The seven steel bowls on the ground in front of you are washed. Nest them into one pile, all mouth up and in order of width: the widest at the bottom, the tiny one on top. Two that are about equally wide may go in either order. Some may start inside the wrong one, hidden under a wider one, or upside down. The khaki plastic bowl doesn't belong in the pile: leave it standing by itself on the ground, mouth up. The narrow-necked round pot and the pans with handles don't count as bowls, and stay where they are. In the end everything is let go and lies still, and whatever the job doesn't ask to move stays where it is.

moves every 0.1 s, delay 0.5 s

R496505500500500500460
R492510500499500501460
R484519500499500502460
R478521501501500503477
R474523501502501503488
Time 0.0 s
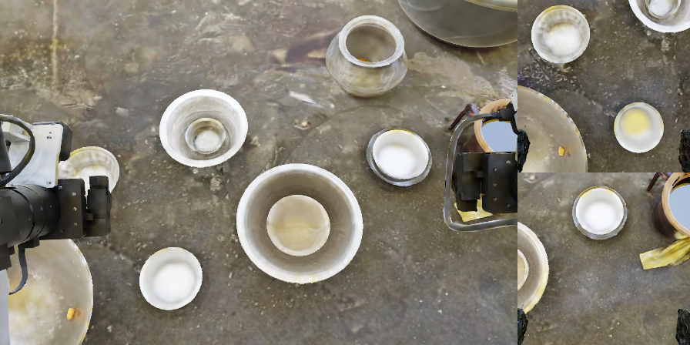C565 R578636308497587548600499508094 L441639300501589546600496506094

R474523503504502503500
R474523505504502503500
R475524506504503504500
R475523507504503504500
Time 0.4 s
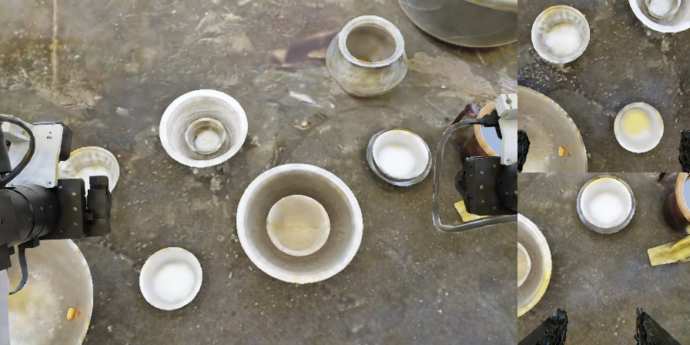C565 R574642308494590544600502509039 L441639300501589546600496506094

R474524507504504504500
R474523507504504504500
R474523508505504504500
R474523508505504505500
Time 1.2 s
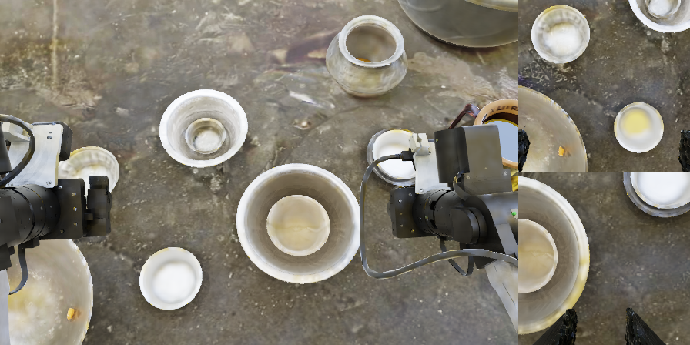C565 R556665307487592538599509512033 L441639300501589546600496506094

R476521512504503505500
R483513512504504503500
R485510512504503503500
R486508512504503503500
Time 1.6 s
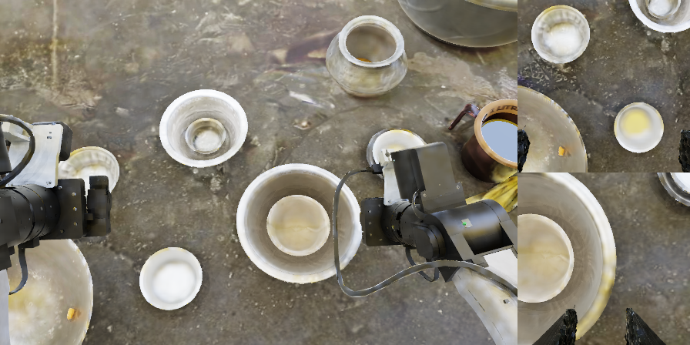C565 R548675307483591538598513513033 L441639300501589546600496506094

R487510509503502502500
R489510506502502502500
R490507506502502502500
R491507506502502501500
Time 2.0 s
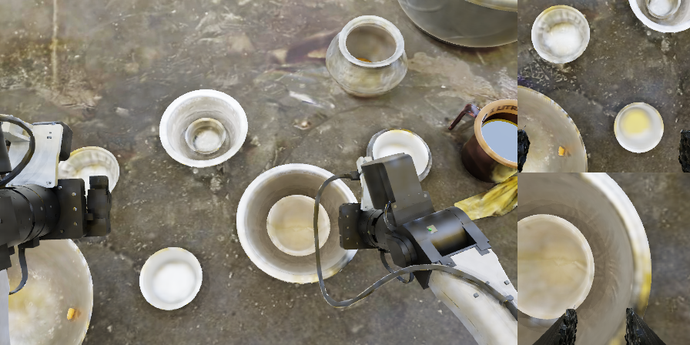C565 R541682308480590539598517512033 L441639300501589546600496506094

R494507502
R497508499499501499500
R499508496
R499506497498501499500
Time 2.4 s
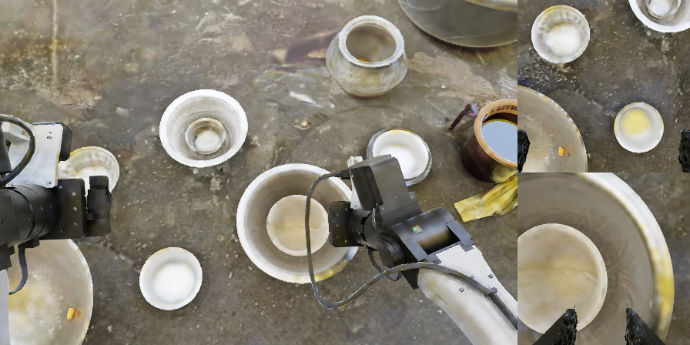C565 R538685310478589540597519512033 L441639300501589546600496506094

R500505497
R500504499
R500504499
R500504499
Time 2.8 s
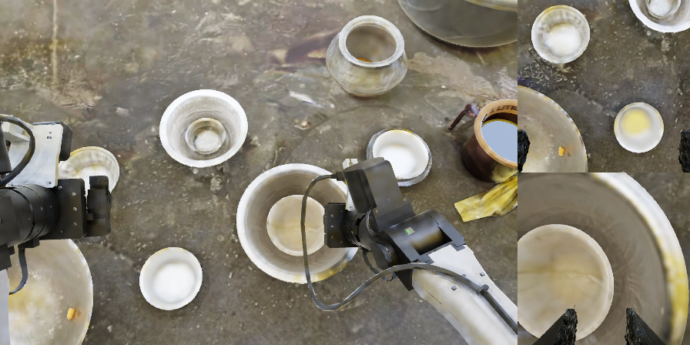C565 R536687310477589540597520512033 L441639300501589546600496506094

R500503499
R500503499
R500503499
R500502499
R500502499
R500502499
R500502499
R500502499
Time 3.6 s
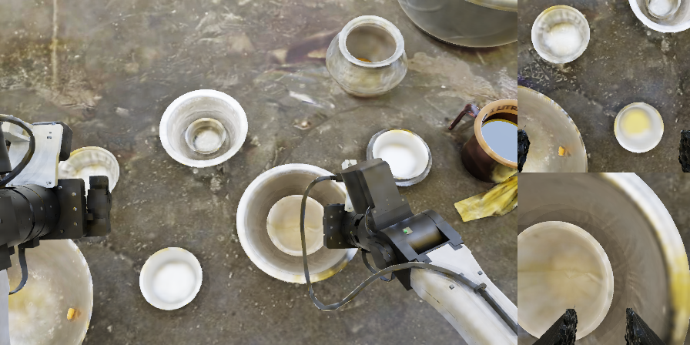C565 R536688309477589540597520511033 L441639300501589546600496506094

R500502499
R500502499
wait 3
R499511502496500498500
R497519504493500496500
R497518504494500496500
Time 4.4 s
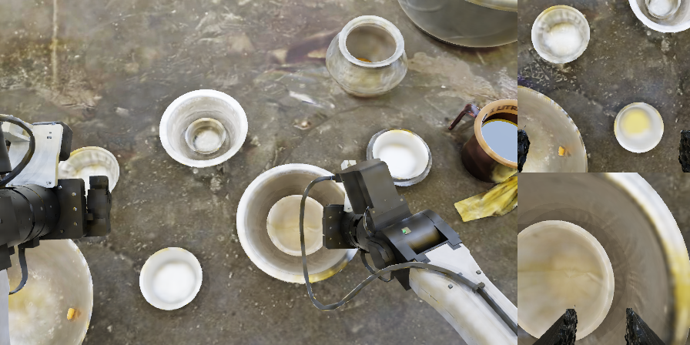C565 R536688309478589539597519511033 L441639300501589546600496506094

R495510508496500498500
R495502511499500499500
R494502513499500500500
R494500512499500500500
R495499512
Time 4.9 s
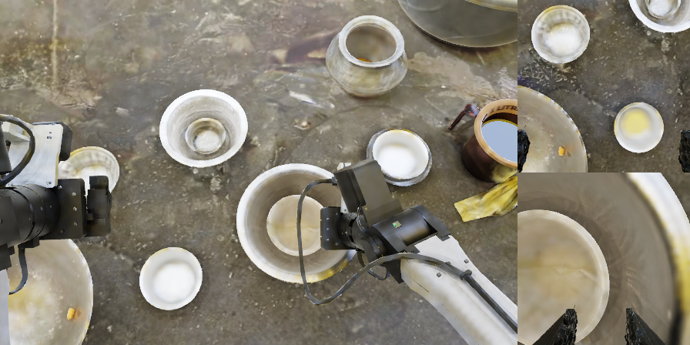C565 R536694308481593533598517509033 L441639300501589546600496506094

R495497510500500500500
R496498509
R496499510499500500500
R496500509
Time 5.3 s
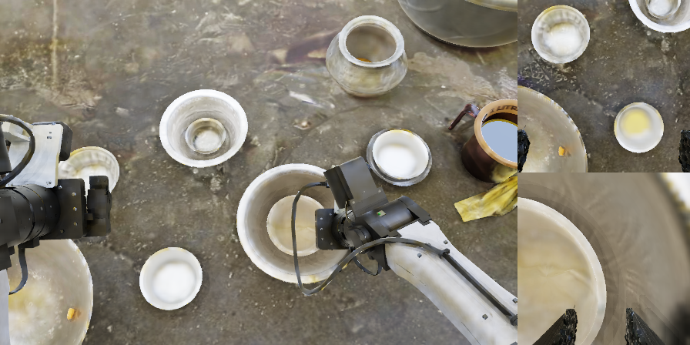C565 R535699309484595527599514509033 L441639300501589546600496506094

R496498508
R497495507
R497493507
R497493507
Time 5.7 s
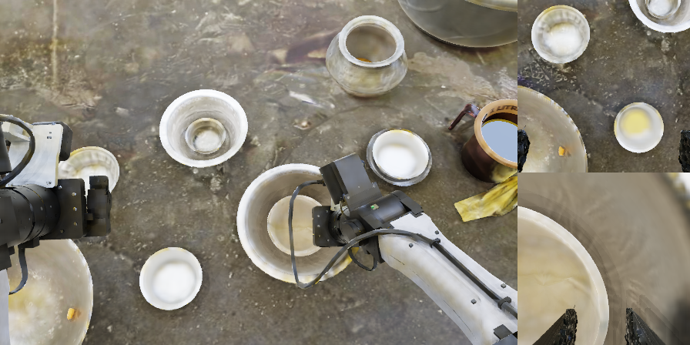C565 R535701310485596525599513508033 L441639300501589546600496506094

R497493507
R497493507
R498494505
R499497502
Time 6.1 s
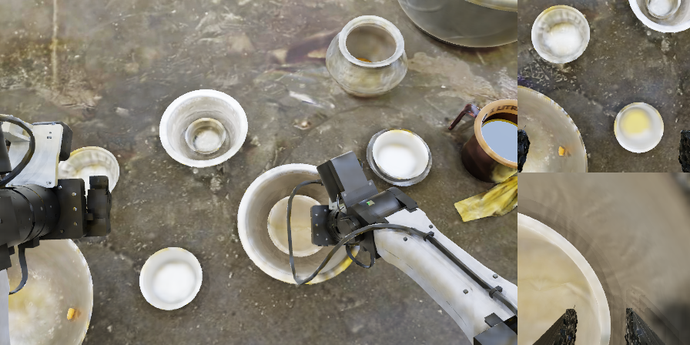C565 R535702311486596524599513508033 L441639300501589546600496506094

hold
hold
R500499500499500500467
R500499500499500500467
R500499500499500500489
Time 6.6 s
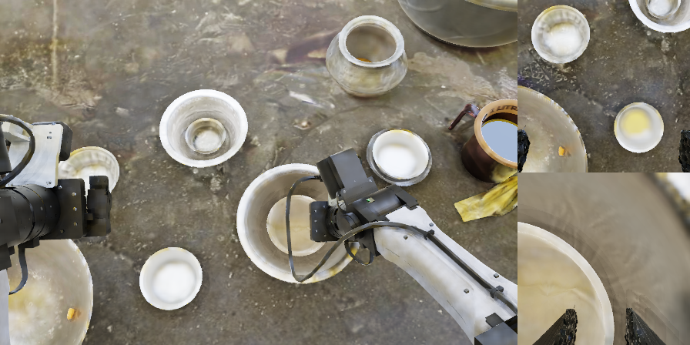C565 R534701312485596525599513508033 L441639300501589546600496506094

R502501498499500499494
R502501498499500499494
R502501498499500499494
R502495498
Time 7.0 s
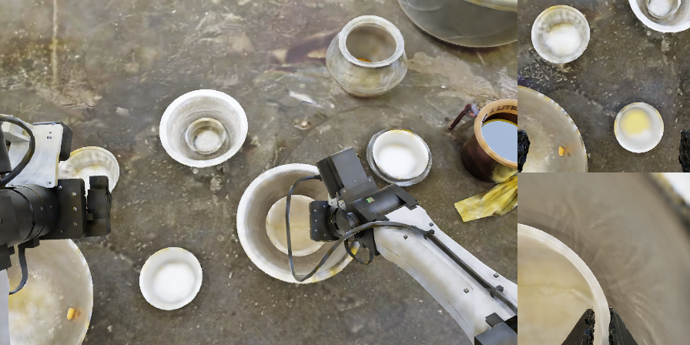C565 R534700313485595526599514508009 L441639300501589546600496506094

R502489498
R502477498499501500494
R503466497
R507458495501503500494
R512452492501504500494
R520451488502506500494
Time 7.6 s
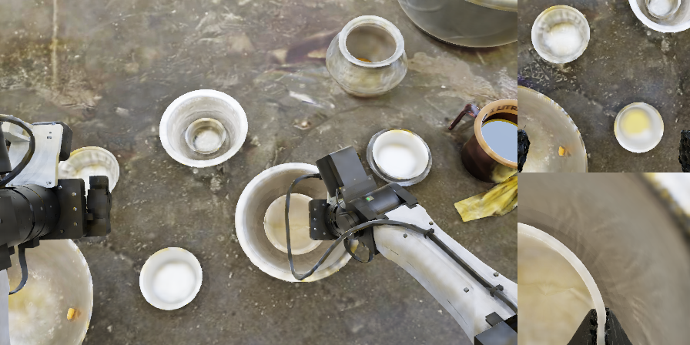C565 R533700313485595526599514508007 L441639300501589546600496506094

R525454487502507500494
R534461484502509500494
R539466483502510501494
R542473482503510501494
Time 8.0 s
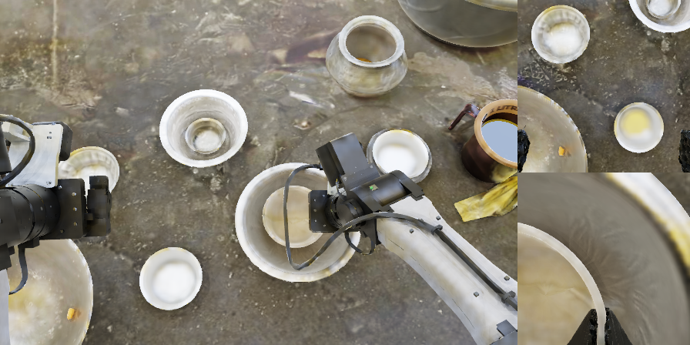C565 R533692314484595526599514508007 L441639300501589546600496506094

R543477481504510501494
R543485480504509501494
R543493477503508501494
R542501476501507501494
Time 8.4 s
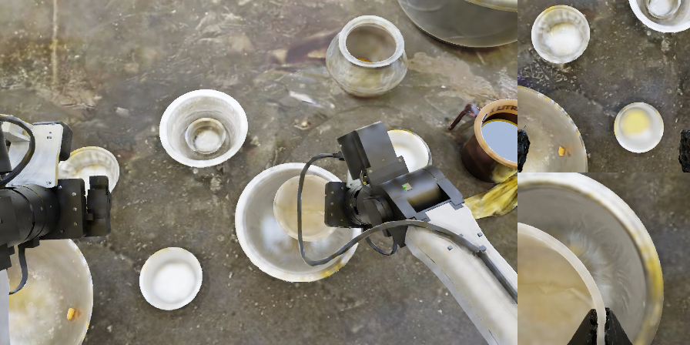C565 R539679312485594530599515502007 L441639300501589546600496506094

R540504477502506502494
R536508478503504503494
R533512479503503504494
R528517482504501504494
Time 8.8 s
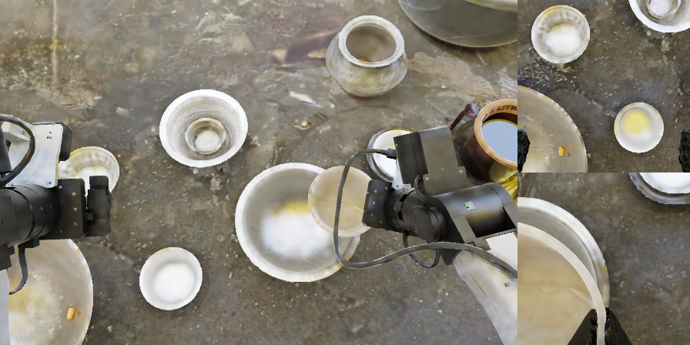C565 R553671309488591539598517489007 L441639300501589546600496506094

R525521487506500504494
R520526491507499503494
R517527496508498503494
R515528499508497503494
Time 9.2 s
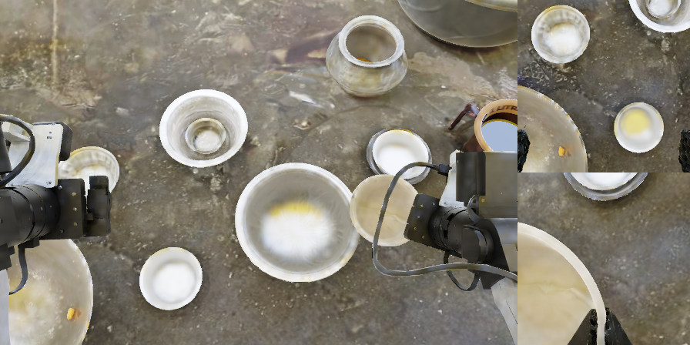C565 R568672303495591542595517476007 L441639300501589546600496506094

R514526502508497503494
R508516505508496502494
R503516506505495503494
R500517506501496505494
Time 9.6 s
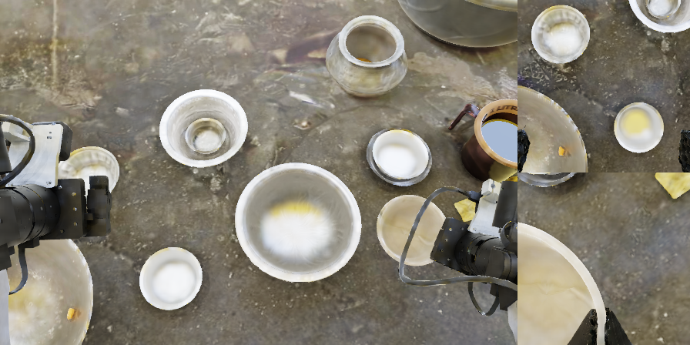C565 R579681297496591541593519467007 L441639300501589546600496506094

R500520503499497506494
R498519501498497506494
R496515501498497506494
R495514501498497506494
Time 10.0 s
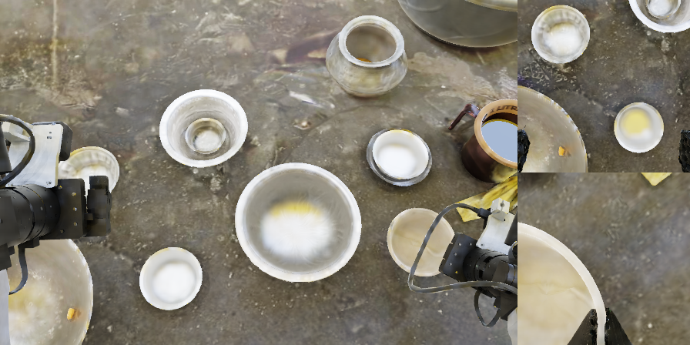C565 R584690295496590542591521465007 L441639300501589546600496506094

R495511500499497505494
R495508501499497505494
R495508501499497505494
R495508501499498505494
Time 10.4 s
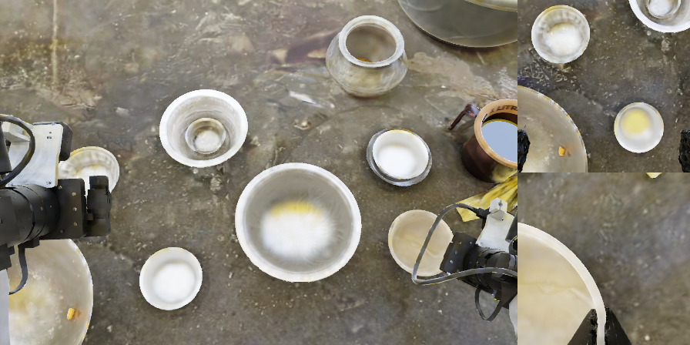C565 R586695296492592538591522464007 L441639300501589546600496506094

R496504503500498505494
R496502504501498505494
R496500504502498504494
R497498504503498503494
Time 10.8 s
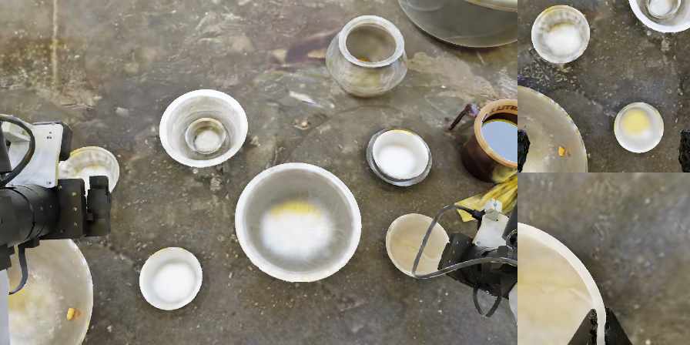C565 R586699295489594532590523464007 L441639300501589546600496506094

R497498503503498503494
R497498503503498503494
R497498502503498503494
R497497502503498503494
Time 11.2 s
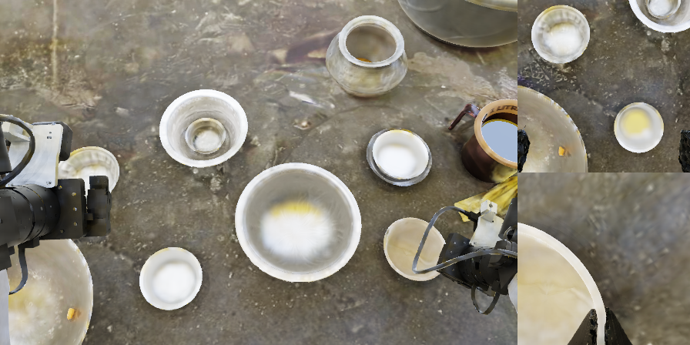C565 R585702295487595528590523463007 L441639300501589546600496506094

R497498502503498503494
R496498502503498503494
R496498502503498503494
R496497502503498503494
R496497502503498503494
R496498502503498503494
R496498502503498503494
R496498502503498503520 L502504504500499500460
R496498502503498503520 L504508508499499499460
R496498502502498503515 L506516517499497499460
R497498502502498502500 L510523526499496499470
R498498501 L511528533499494498481
R498498501 L510528537500493499500
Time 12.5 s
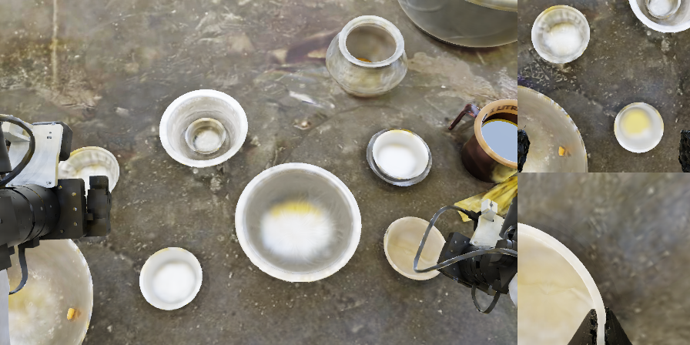C565 R586702295487595529590524463009 L441639300501589546600496506083

R499493499 L509526539501492499500
R500488497 L510526539502491499500
R502476493 L510526539502491499500
R503465490 L510527538502491499500
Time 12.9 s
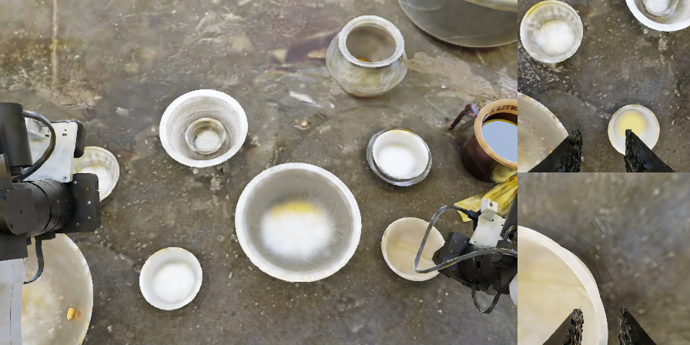C565 R585702296485594529590525464026 L444645303502591542600495506027

R500457489502498500500 L510527539501491499500
R496455488501496500500 L510528538501492499500
R490457491501493499500 L511528538501492499500
R487458494501491498500 L512528537501492499500
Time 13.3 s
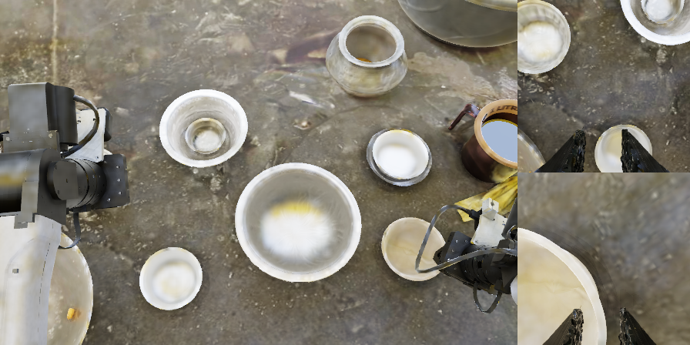C565 R586701296485594530590525464026 L448654313502592540599493512025

R485458497501490496500 L512528537501492499500
R483458499502489495500 L512527538501492498500
R484459500502489494500 L512525539502492499500
R487460499502490492500 L512521541503492499500
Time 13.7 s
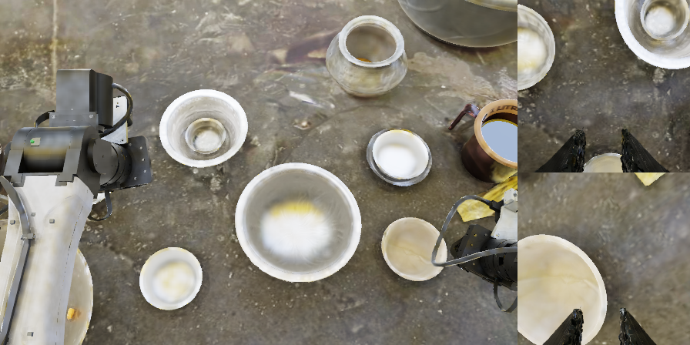C565 R589688296488593535591524466026 L452664324501593538598491518025

R490460500502490491500 L513519541504492499500
R491460500501490491500 L513519541504492499500
R492462500501491491500 L512519538503493499500
R492467500500491491500 L512519535502493499500
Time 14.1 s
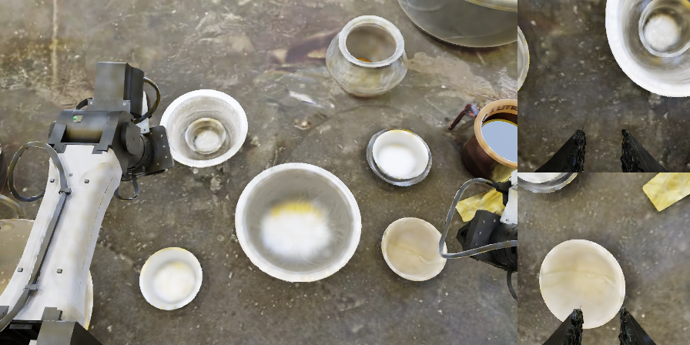C565 R586674299488592538594522476026 L456675333501594534596490524025

R493473499499492492500 L510516531502494499500
R494474499499493492500 L509514527502495499500
R496476499499494492500 L508511523502496500500
R496478499499494492500 L507509520502496500500
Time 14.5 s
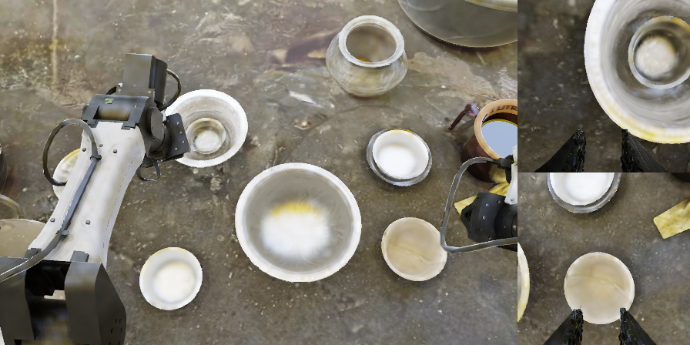C565 R582659303490589544598517488026 L460684343501594533595489530025

R498487496498496494500 L506505515502497501500
R499489496498496494500 L504503512502498501500
R499490496498497495500 L503502511
R498490497499497495500 L503502511
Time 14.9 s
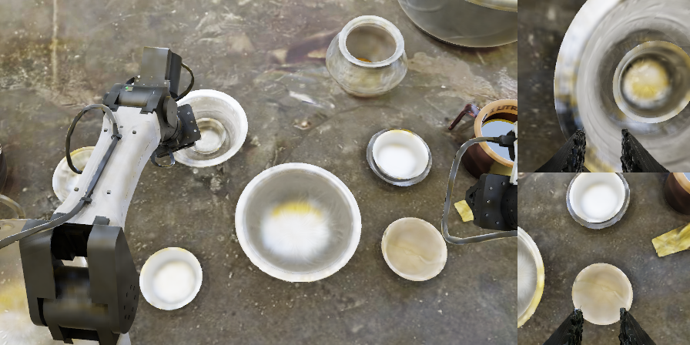C565 R580648306492588547599511497026 L463691350501595532593487535025

R498491497499497495500 L503502509
R499493497498497495500 L502502508
R500492498499497495500 L502501507
R500495497499498496500 L502501507
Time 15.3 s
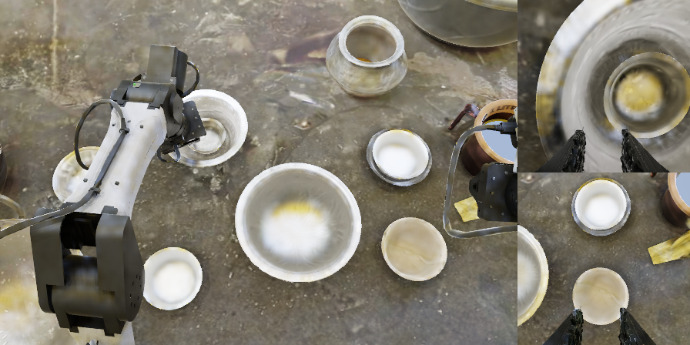C565 R579642307494587548600507501026 L464692353501595532592487537025

R500495496499498496500 L502501507
R499494497499498496500 L502501507
R500494498499498496500 L502501507
R500496497499499496500 L502501506
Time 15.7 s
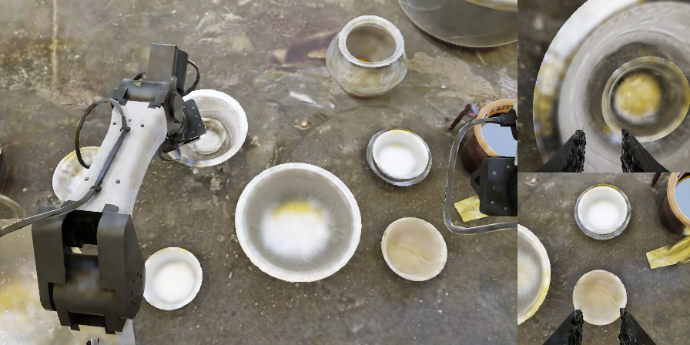C565 R578639308494587549600504504026 L464693354501595533592486537025

R500498497498499496500 L501501504
R500498496498499497500
R501498497499499497500
R501500496499500497500
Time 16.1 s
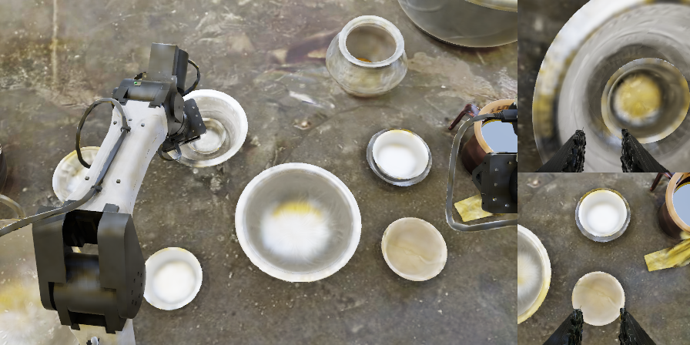C565 R578637309494587550600503506026 L464693354500594533592487537025

R501500496498500497500
R501500496498500497500
R501500496499500497500
R501500496
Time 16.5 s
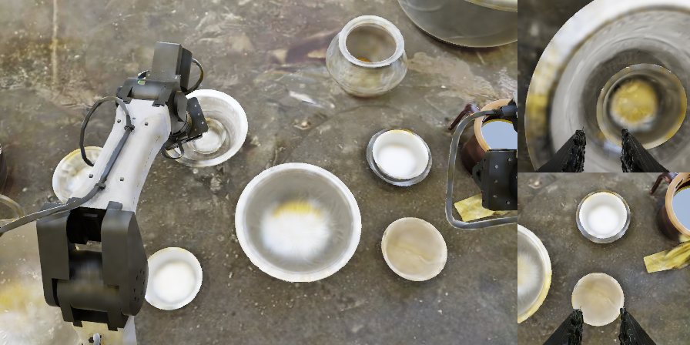C565 R577636309495587550600502507026 L465693356500594534592487537025

R501500496
R501500496
R501500496
R501500496
